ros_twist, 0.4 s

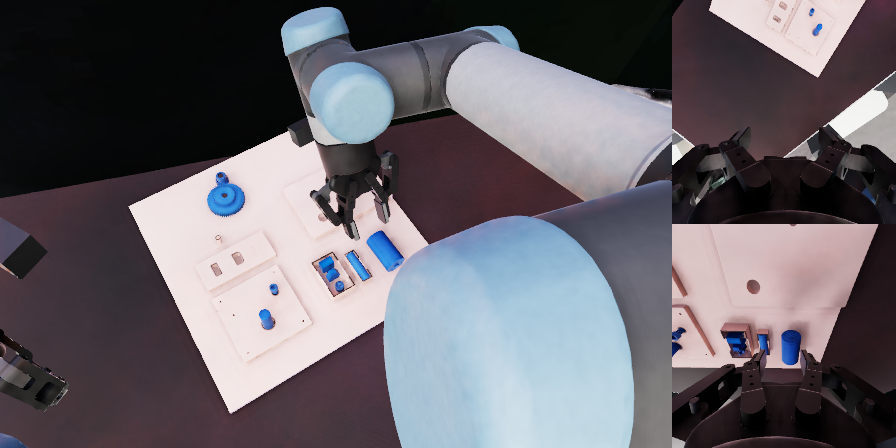R 509 -133 78, -42 -16 -89, 33 -94 1, 44. L 328 248 289, -3 0 -100, -68 -74 2, 85. Camera 154 2 753, 47 -11 -88, -23 -97 0

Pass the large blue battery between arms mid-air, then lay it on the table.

right_twist: {linear: {x: 0.003, y: 0.002, z: 0.000}, angular: {x: 0.01, y: 0.00, z: 0.00}}
right_gripper: {position: 0.044}
left_twist: {linear: {x: 0.000, y: 0.000, z: 0.000}, angular: {x: 0.00, y: 0.00, z: 0.00}}
left_gripper: {position: 0.085}
